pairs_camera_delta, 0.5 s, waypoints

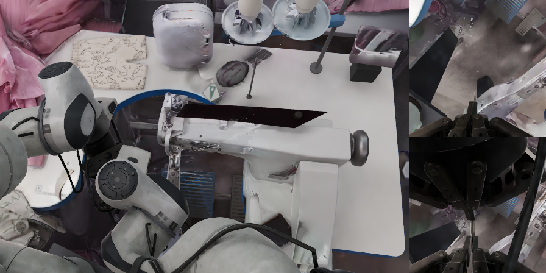R -190 142 1095, -11 19 98, 87 -46 19, 6. L -216 105 1111, 22 66 71, 85 -49 19, 0. Camera 1200, 0 -37 -93

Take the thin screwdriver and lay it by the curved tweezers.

R: position x=+0 y=+1 z=+0 rotation rx=-0.1 ry=+0.0 rz=-0.1 grip=-6 | L: position x=+0 y=+0 z=+0 grip=+26
